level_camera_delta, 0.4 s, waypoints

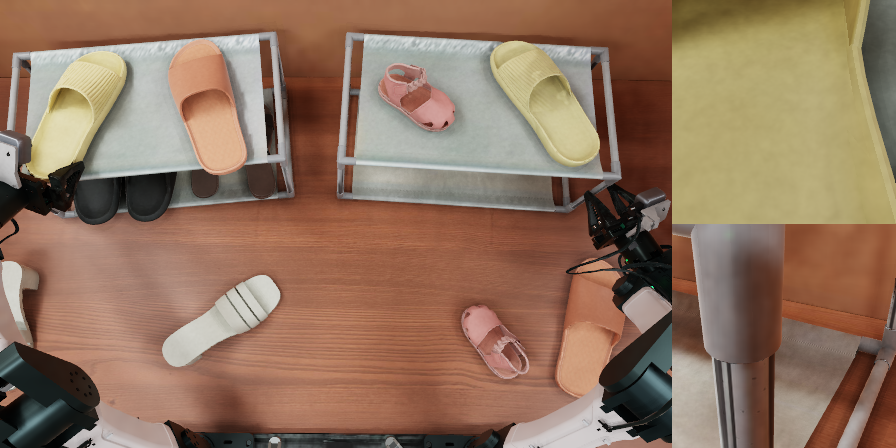R 485 847 303, -35 15 92, 93 0 36, 45. L -469 746 329, 30 47 83, 94 1 -34, 93. Camera 969, 0 96 28, 100 0 0

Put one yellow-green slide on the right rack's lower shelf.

R495498505500499501501 L495509511499499499501
